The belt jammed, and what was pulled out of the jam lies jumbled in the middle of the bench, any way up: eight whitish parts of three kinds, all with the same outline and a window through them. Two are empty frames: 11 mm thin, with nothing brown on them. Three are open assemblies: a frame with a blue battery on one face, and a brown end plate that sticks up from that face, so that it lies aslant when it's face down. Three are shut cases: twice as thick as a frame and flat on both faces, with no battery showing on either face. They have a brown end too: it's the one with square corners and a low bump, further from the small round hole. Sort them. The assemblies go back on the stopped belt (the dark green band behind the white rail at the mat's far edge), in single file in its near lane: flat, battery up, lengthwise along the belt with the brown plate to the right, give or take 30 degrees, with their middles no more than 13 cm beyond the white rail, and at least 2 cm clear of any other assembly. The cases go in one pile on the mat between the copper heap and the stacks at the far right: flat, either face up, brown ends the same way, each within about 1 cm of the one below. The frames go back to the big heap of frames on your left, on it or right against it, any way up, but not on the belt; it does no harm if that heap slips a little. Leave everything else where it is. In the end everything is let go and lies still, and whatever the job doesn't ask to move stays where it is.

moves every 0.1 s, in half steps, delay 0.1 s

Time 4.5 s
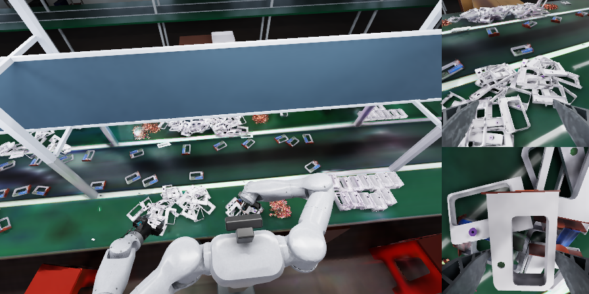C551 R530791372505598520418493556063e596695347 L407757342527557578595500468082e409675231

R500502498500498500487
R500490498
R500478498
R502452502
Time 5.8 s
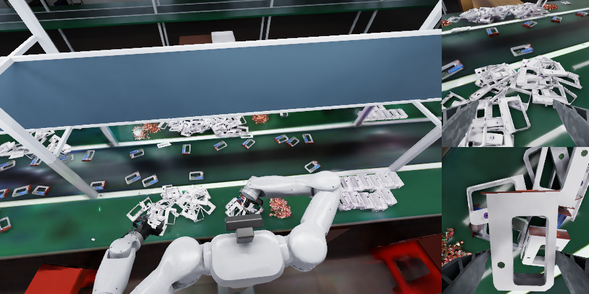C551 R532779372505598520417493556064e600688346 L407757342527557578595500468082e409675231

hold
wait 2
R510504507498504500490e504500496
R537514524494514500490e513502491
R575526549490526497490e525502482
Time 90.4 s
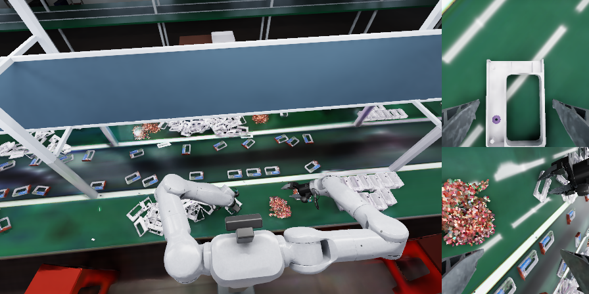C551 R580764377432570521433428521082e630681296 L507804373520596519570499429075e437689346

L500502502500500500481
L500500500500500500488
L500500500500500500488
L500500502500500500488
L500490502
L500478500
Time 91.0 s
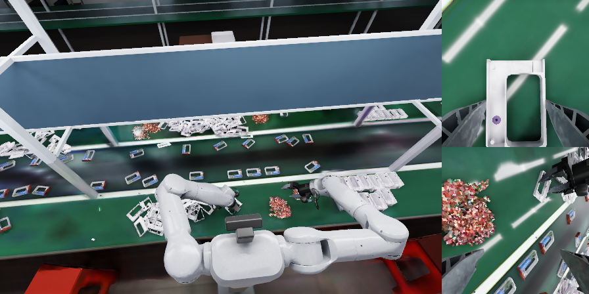C551 R580764377432570521433428521082e630681296 L507804373520596518570499429063e437688346

L498450502
L494428502
L477420509
L463426512
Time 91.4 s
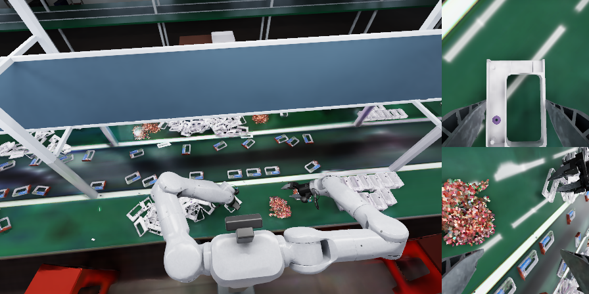C551 R580764377432570521433428521082e630681296 L505794373520596518570499429063e434683345

L467448510
L482466507
L492484500
L498492500
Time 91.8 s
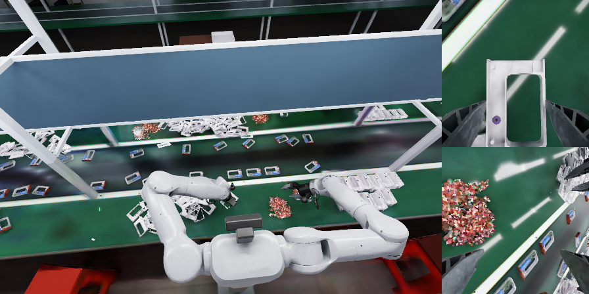C551 R580764377432570521433428521082e630681296 L500785374520596518570499429063e428676342

hold
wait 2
L469498510500490502490e487492491
L394494532500464504490e456472469
L313486545502436506490e422454439
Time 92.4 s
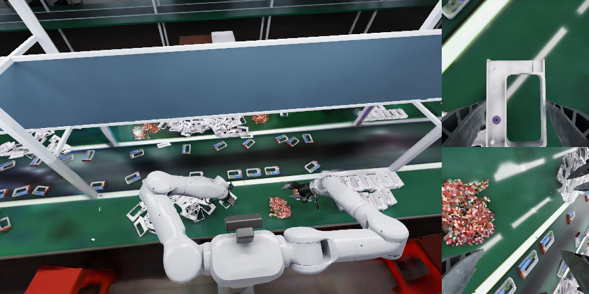C551 R580764377432570521433428521082e630681296 L495784375518596519575499433063e425674339

L275478538502422504490e407450416
L301478516500426500490e417462413
L370484502500448498490e446478437
L446492497502478498490e478492471
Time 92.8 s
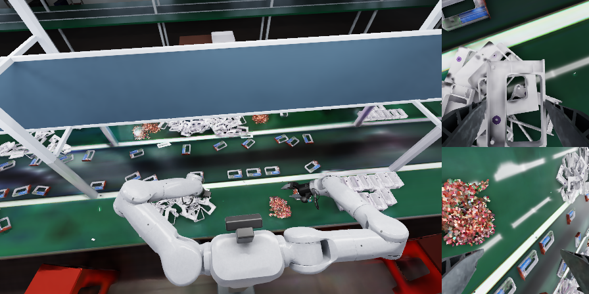C551 R580764377432570521433428521082e630681296 L457780381506597525597500477063e410666326

L488498497
hold
hold
hold
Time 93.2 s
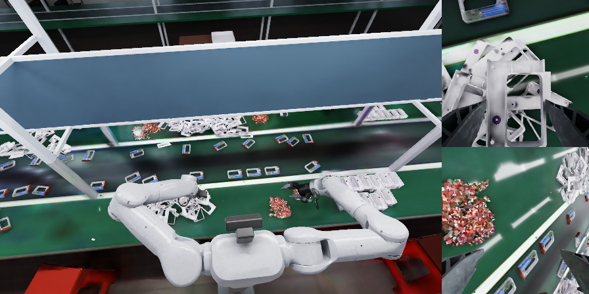C551 R580764377432570521433428521082e630681296 L453780381505597526598499482063e408665323

L498504502
L500506500
L500508500
L500510500
L500510502
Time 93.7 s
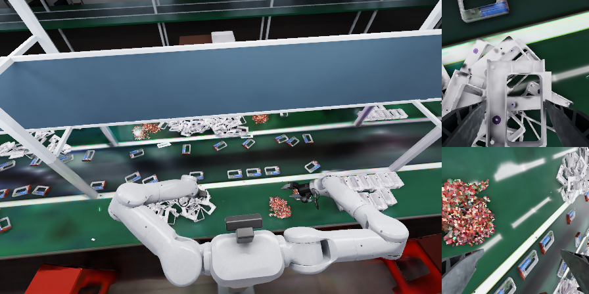C551 R580764377432570521433428521082e630681296 L453781381505596526598500482063e408666324

L500510500
L498508500
L500510500
L500510502
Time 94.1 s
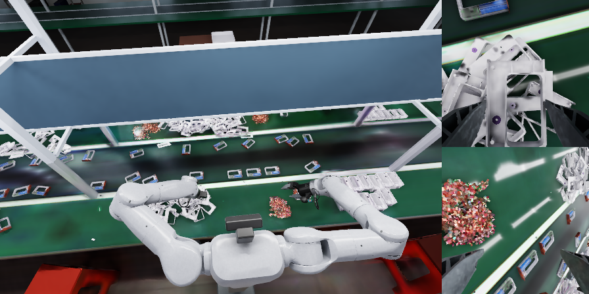C551 R580764377432570521433428521082e630681296 L453782380505596526598500482063e408666324

L500510502
L500508502
L500508500
L500510500
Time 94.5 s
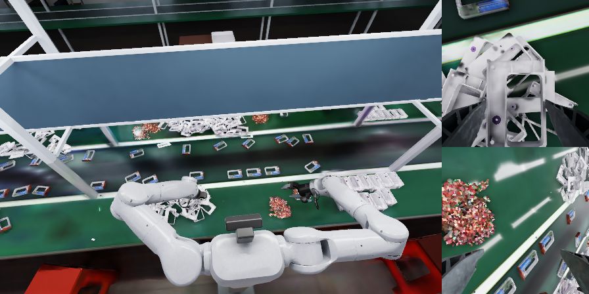C551 R580764377432570521433428521082e630681296 L453784380505596526598500482063e409667325

L500510502
L500510502
L500508502
L500508500
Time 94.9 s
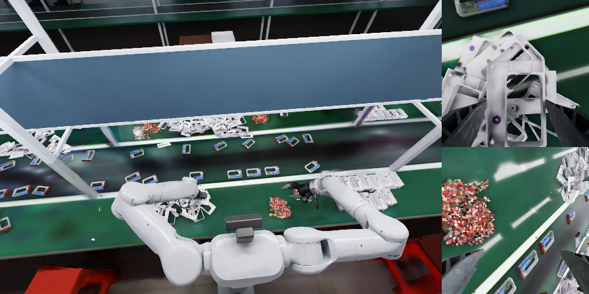C551 R580764377432570521433428521082e630681296 L453786381505596526598500482063e409668326

L500508500
L500510500
L500510502
L500510502
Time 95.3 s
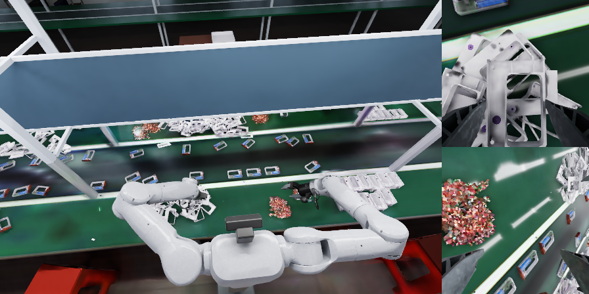C551 R580764377432570521433428521082e630681296 L453787380505596526598500482063e409669326

L500508502
L500508500
L500510500
L500510500
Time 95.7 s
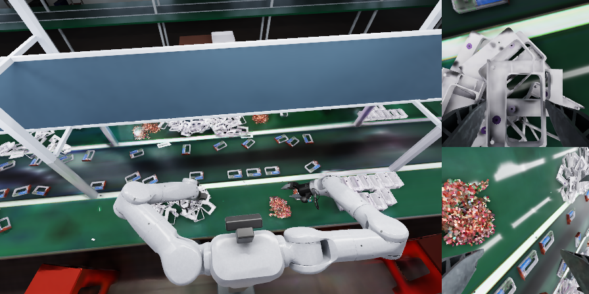C551 R580764377432570521433428521082e630681296 L453789381505596526598500482063e410670327

L500510500
L500510502
L500510500
L500510500
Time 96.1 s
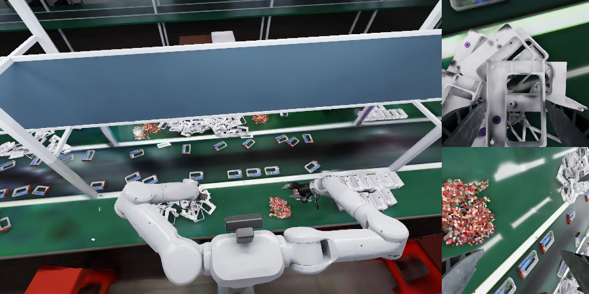C551 R580764377432570521433428521082e630681296 L453791381505596526598500482063e410671328

L500510500
L500500500
L500500500
hold
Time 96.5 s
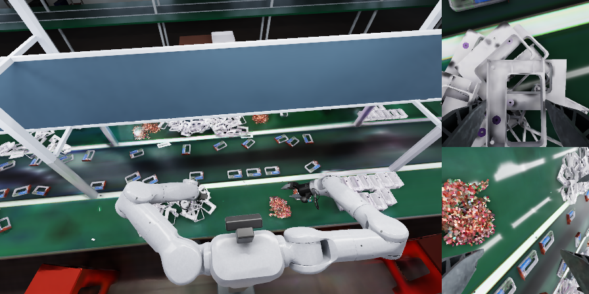C551 R580764377432570521433428521082e630681296 L453791381505596526598500482063e410671328

hold
L500502500500500500514
L500502500500500500513
L500500500500500500509
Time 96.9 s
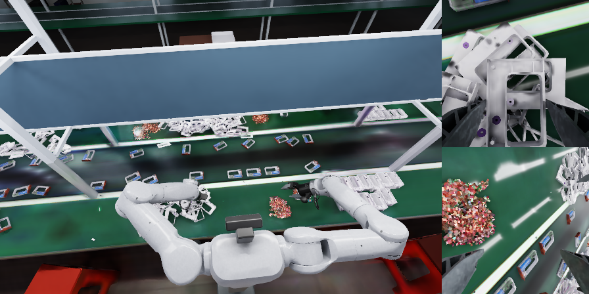C551 R580764377432570521433428521082e630681296 L453791381505596526598500482070e410671328

hold
hold
hold
L500486496
L498472494
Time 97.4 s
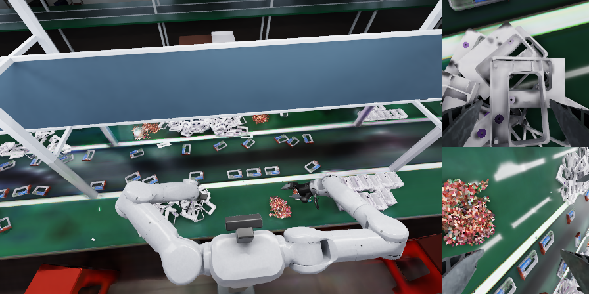C551 R580764377432570521433428521082e630681296 L453791381505596526598500482074e410671327

L484450493500500500506
L470432494502500500506
L466444502502498498505
L470466506
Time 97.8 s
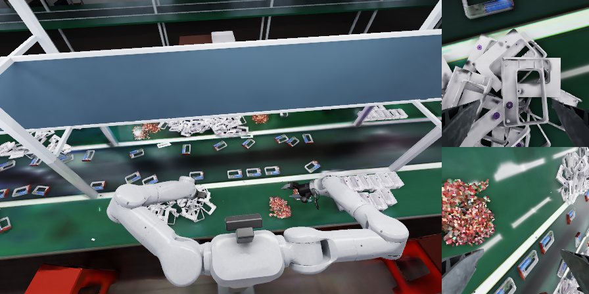C551 R580764377432570521433428521082e630681296 L449780380505596526598499482081e406666321

L482486505
L492496503
hold
hold
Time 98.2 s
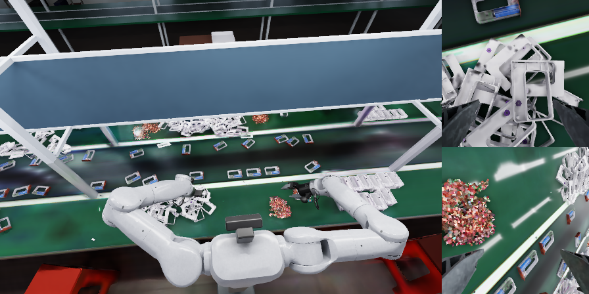C551 R580764377432570521433428521082e630681296 L447778380506596526598499482081e404664318

hold
hold
hold
hold
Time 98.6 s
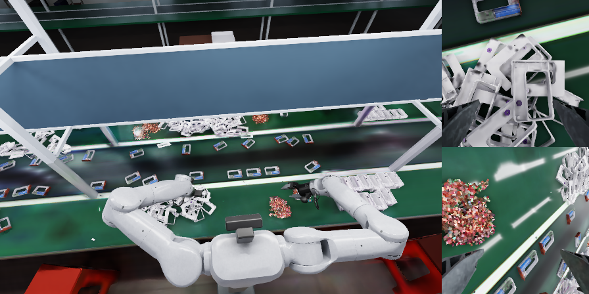C551 R580764377432570521433428521082e630681296 L446778380506596526598499482081e404664318

hold
hold
hold
hold
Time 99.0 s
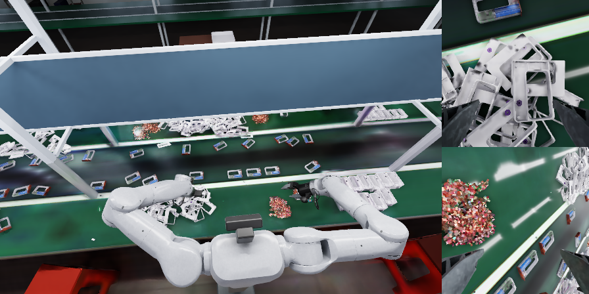C551 R580764377432570521433428521082e630681296 L446778380506596526598499483081e404664318

hold
hold
hold
hold
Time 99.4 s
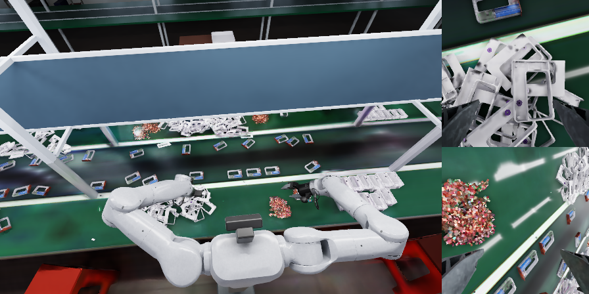C551 R580764377432570521433428521082e630681296 L446778380506596526598499483081e404664318

done
